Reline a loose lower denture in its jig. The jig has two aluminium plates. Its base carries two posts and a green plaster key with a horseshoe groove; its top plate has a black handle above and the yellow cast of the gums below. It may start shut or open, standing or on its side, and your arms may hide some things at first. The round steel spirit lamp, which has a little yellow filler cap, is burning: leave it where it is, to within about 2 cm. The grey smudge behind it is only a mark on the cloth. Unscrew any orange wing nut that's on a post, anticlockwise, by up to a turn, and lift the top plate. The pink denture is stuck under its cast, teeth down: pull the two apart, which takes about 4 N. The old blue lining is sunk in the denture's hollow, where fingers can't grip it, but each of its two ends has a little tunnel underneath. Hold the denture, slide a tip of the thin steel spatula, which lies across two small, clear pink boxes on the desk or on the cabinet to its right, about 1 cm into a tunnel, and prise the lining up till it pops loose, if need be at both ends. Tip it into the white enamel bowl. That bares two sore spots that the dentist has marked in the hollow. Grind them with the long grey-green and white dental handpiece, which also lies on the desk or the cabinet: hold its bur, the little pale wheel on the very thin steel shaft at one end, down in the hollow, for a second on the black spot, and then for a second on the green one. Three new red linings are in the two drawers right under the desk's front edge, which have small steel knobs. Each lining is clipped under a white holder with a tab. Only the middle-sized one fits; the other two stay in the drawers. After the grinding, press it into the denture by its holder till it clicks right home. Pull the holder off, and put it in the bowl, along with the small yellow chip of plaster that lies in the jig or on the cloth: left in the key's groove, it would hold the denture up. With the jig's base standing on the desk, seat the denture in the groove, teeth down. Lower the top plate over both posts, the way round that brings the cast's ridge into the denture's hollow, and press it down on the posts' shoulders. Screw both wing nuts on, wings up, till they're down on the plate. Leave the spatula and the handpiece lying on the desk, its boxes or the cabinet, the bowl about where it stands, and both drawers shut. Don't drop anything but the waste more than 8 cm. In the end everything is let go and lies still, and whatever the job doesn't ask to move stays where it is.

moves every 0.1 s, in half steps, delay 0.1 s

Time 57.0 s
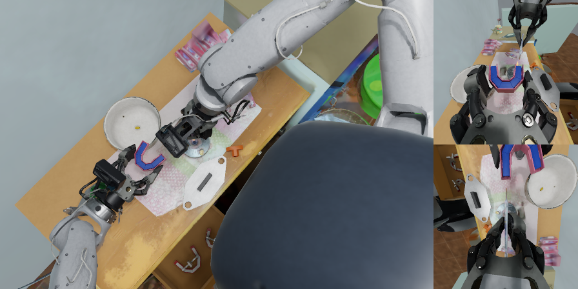C579 R476709296467587464433506574006e557601335 L455709286560508579580501440070e438656174

R493502496
hold
hold
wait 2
R494502495501498499496
R487506491503496497496
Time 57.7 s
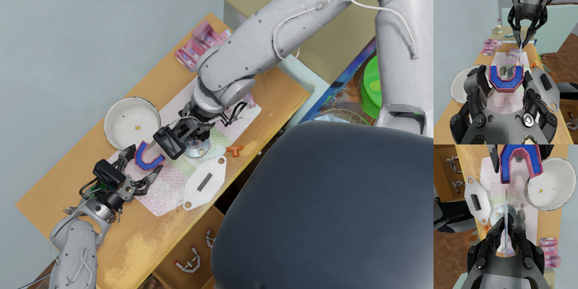C579 R474710295467587464433506574006e555601334 L455709286560508579580501440070e438656174

R484506488
R488508486
R491504489
R490502490
R488500492
